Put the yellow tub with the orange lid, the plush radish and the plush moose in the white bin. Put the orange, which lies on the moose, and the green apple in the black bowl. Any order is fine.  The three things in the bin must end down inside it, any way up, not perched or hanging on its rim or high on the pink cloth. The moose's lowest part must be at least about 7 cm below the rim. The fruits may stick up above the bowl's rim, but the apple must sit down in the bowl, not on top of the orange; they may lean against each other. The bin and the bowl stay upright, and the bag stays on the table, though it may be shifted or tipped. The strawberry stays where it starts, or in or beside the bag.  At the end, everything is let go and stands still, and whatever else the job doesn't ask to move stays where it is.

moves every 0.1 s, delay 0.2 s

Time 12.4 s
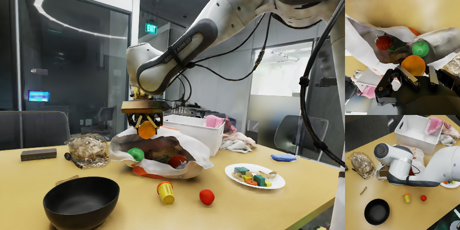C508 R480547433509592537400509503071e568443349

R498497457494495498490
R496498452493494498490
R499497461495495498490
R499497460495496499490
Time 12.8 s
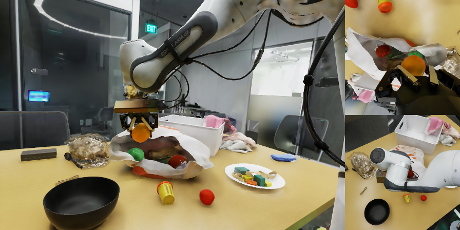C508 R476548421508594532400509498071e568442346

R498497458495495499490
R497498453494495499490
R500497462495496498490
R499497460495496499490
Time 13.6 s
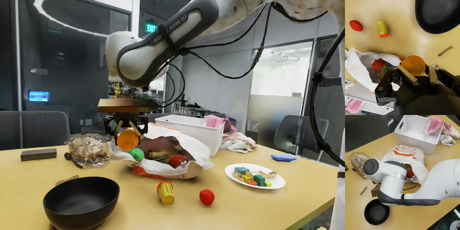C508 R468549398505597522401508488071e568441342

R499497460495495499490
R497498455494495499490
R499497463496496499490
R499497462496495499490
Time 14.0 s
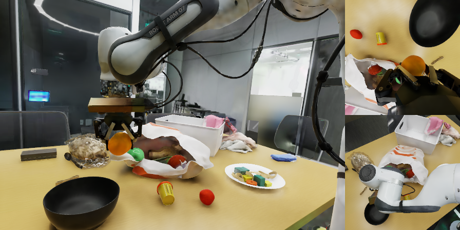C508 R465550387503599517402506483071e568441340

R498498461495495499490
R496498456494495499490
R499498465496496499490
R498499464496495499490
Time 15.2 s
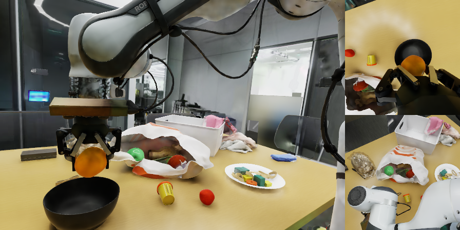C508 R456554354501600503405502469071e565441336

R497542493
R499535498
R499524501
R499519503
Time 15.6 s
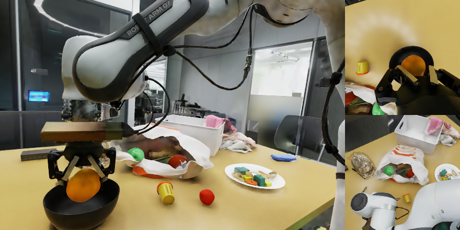C508 R455566349501600498406501466071e560444339

R500515504503500501490
R500514504503500501490
R500513503503500501490
R500512503503501501490
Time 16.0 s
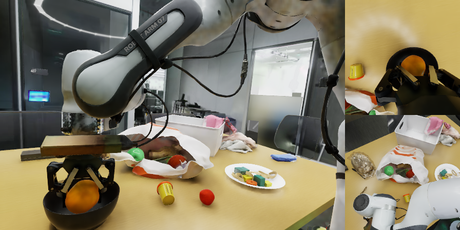C508 R455572348501600497406500466071e557447340

R500512503503501501490
R501511503503501501490
R501509503503501501490
R501506503503501501490
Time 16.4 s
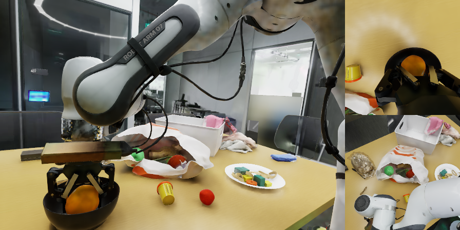C508 R455575348501600497406500465071e555448341

R500504503503501501490
R500503503503501501517
R500503503503501501517
R500502503503502501517
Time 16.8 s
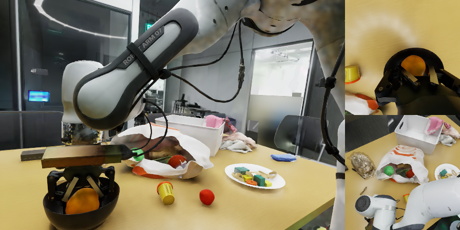C508 R455577348502600497406500465071e554448342

R500502503503502501511
R500502503503501501500
R500502503503501501500
R501502502
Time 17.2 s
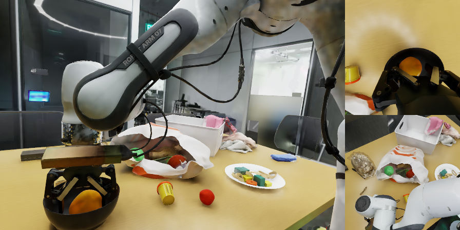C508 R455577349501600498406501466087e554448342

R501501501
hold
hold
hold
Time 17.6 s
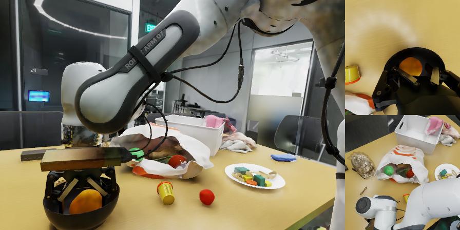C508 R455578349501600500406501466087e554448341

hold
R501482500
R501465500
R501444500
R504427499
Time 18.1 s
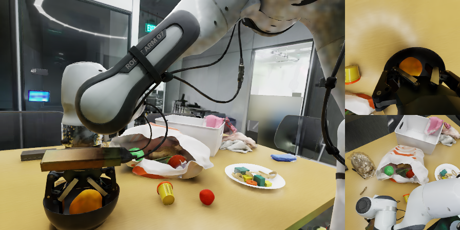C508 R454577349500600500406500467087e555448341

R515424508499495498500
R525428517500490498500
R534450527500487497500
R539471532500486496500
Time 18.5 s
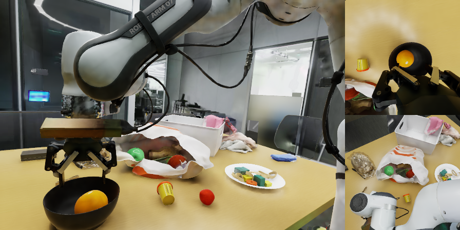C508 R454559352499600503406500466087e562443337

R543487533500485496500
R534496521499489496500
R533497520499488497500
R532495522499487497500
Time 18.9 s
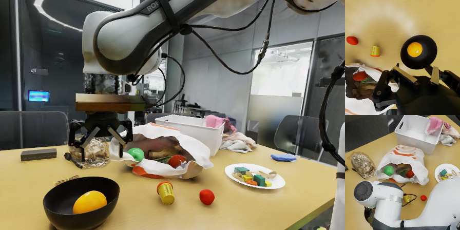C508 R462550363500600507411503455087e571439334

R535494528500485497500
R528494522500489498500
R529494523500489498500
R530494525501487498500
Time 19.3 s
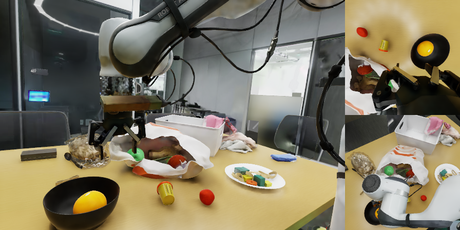C508 R470550371502600508416506446087e574437334

R533494530502485498500
R527494524502488499500
R528494526502488499500
R529494528502486498500
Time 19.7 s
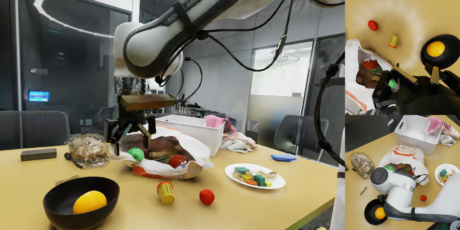C508 R478549379503599510422509438087e578436333

R532494533503484498500
R525495526502488498500
R526495527502488498500
R528495528502486498500
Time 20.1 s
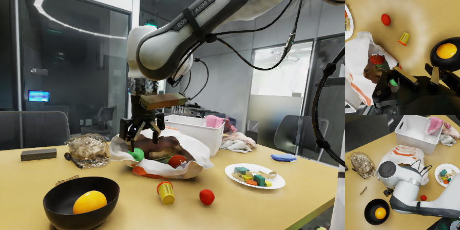C508 R485548388504599513429512430087e582435332

R531494533503485498500
R525495525502488498500
R526495526502488498500
R527495528502486497500
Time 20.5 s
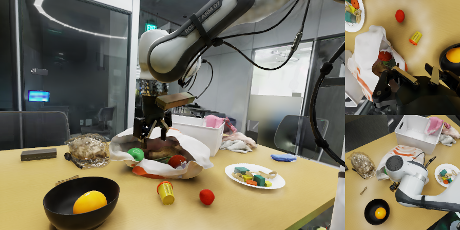C508 R493547397505599515437515424087e584435332

R531495533503485497500
R525495526502488498500
R524503526502489498500
R522510525502489498500
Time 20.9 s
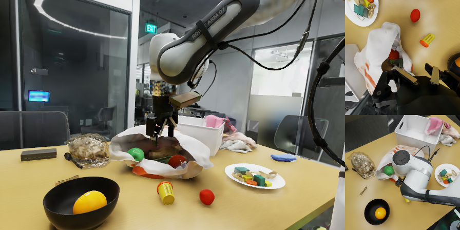C508 R500547405505598518446518418087e586434332

R522515526502488498500
R519514523501490498500
R513517518501492498500
R507518513500494498500
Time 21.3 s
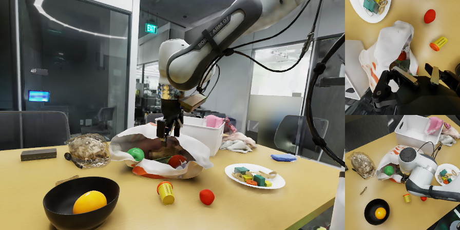C508 R506549412505598521453521414087e587434332

R503519510500496499500
R501517509499496499500
R501515509499497499500
R502512509500497499500
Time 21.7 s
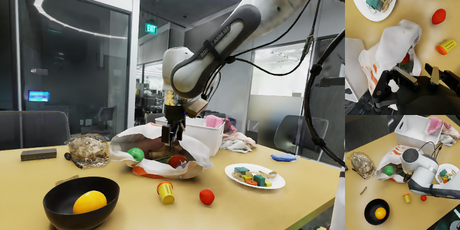C508 R509554415506597522456522413087e586435334

R501511509500497500500
R501510508
R502511508
R502508507
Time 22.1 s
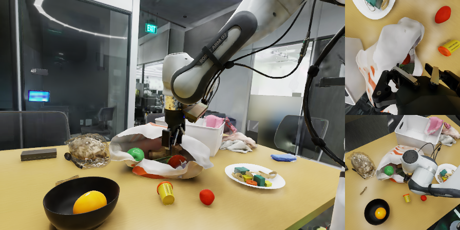C508 R509557417506597522457522412087e585435336

R502506506
R501503505
R501502505
R501501505
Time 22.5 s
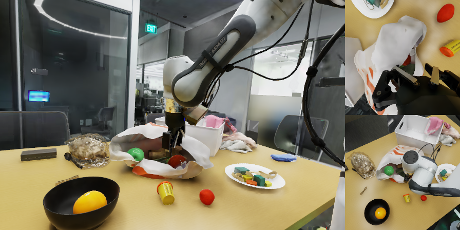C508 R510559417505597522457522412087e584435338

R501501505
R501501504
R500501503
R498501501
R497500500
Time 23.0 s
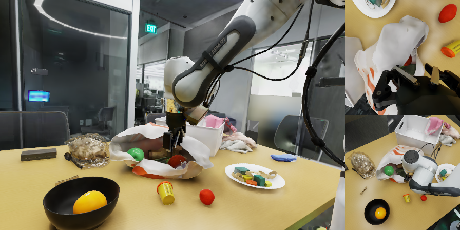C508 R510560418505597522458522412087e584436338

R497499500
R498499500
R499499501
hold
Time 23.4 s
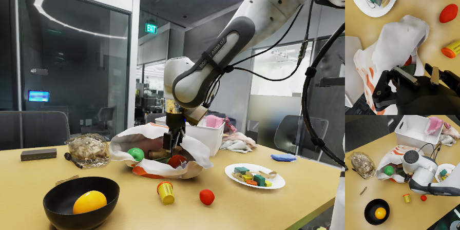C508 R510560418505597522459522411087e584436338

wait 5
R503505511
R505510523500502499500
R506519526
R505528526
R502532520
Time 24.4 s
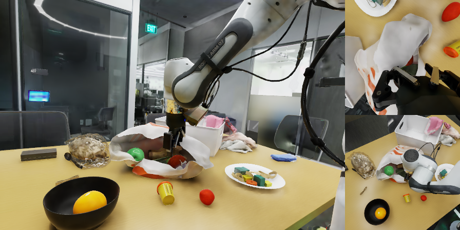C508 R511561421506597522458522412087e582436340

R501532514
R500530511
R500527510
R500521508
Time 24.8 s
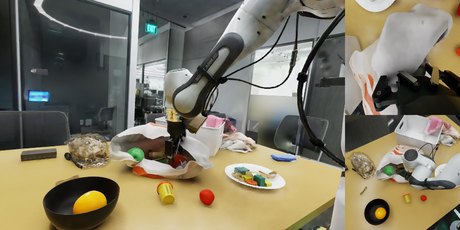C508 R512570426507598521458522412087e578439346

R500516506
R499513505
R499510505501503501500
R499507504501503501500
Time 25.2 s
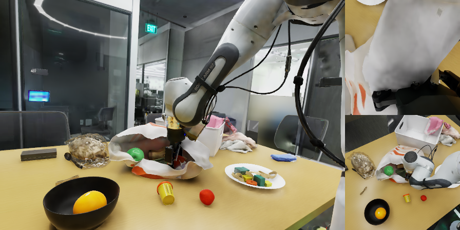C508 R512576428507598521459522411087e576441351

R500504504502502501500
R500502503502502501500
R500500503502502501500
R500500502502502501460
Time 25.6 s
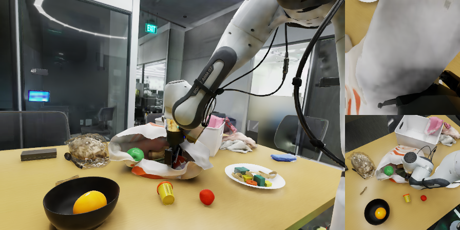C508 R512578428507598520459521411087e574442352

R500499502501502501460
R501500501501502501460
R501500500501501501460
R500500499500501500460
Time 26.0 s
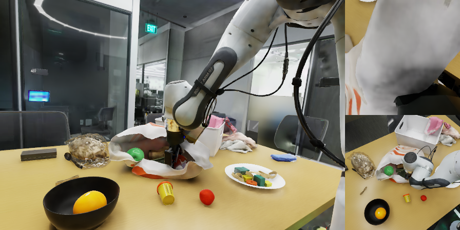C508 R512578429506598521458522412069e574442352

R500501497500500500460
R500501497500500500460
R500501497500500500460
R501501498
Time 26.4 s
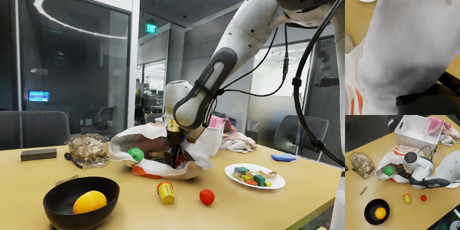C508 R512578430506597522457522412064e574442352

R501500498
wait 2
R504493508
R507486518
R508470524
R508454527
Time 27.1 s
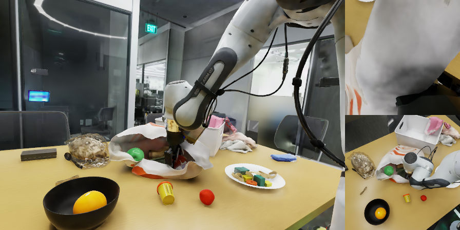C508 R512578430506597522457522413064e574442352

R506436519
R504424510
R502417502
R502416497497499499490
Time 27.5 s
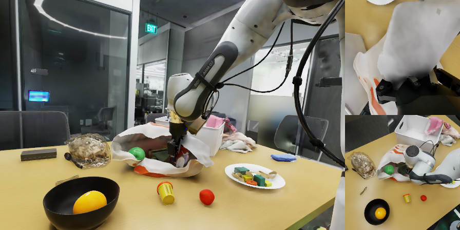C508 R514568437506597524456524413064e577441350

R500421494497498500490
R499428493497498500490
R499451492497498500490
R498471492496498499490
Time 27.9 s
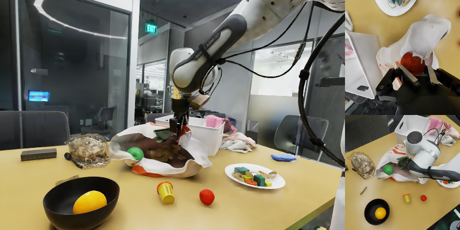C508 R515546439506597525456525414064e584436342

R498487492496498499490
R497495493495498499490
R497496494496498500490
R496496494496498500490
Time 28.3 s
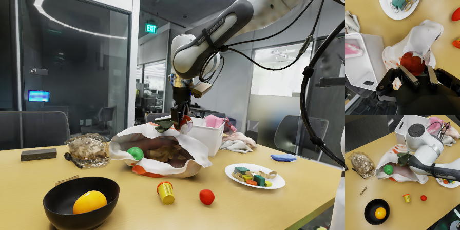C508 R515537438506597525456525414064e587435338

R496495496497498500490
R498495499
R499497501
R501499502
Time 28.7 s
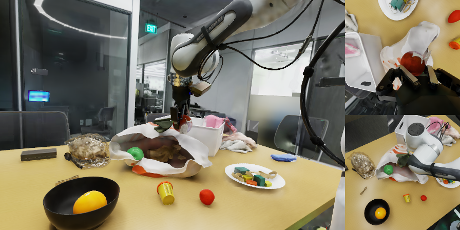C508 R514537436506597522457523413064e587435338

R501501502
R501501501
hold
hold
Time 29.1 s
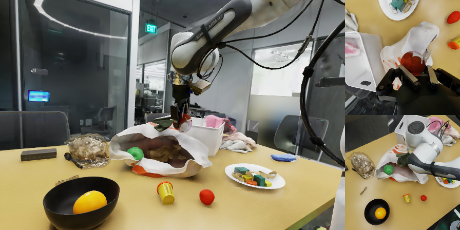C508 R514536437506597522457522412064e587435338

hold
R504501508500506501490
R508500516499512503490
R512499526499520504490
R515498533499525505490
R516497537499527505490
